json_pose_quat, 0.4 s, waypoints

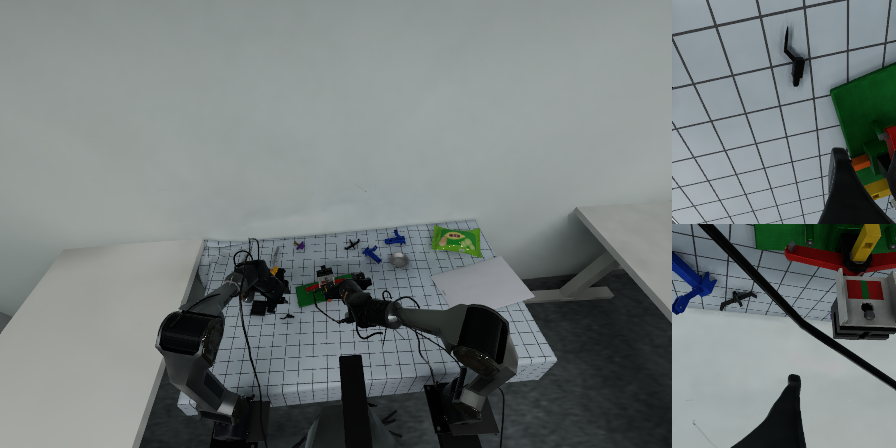R 317 -10 224, 74 20 -65, -25 97 1, 67. L 314 186 140, 13 -23 -96, 97 -18 18, 26. Camera -113 7 984, 66 -1 -75, -5 -100 -3
{"right": {"position": [0.317, -0.010, 0.224], "rotation": [0.417, -0.113, 0.900, 0.057], "gripper": 0.067}, "left": {"position": [0.314, 0.186, 0.140], "rotation": [0.134, 0.769, 0.625, -0.022], "gripper": 0.026}}

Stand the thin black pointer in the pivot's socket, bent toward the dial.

{"right": {"position": [0.318, -0.016, 0.234], "rotation": [0.423, -0.104, 0.899, 0.054], "gripper": 0.068}, "left": {"position": [0.308, 0.186, 0.093], "rotation": [0.052, 0.784, 0.619, -0.013]}}
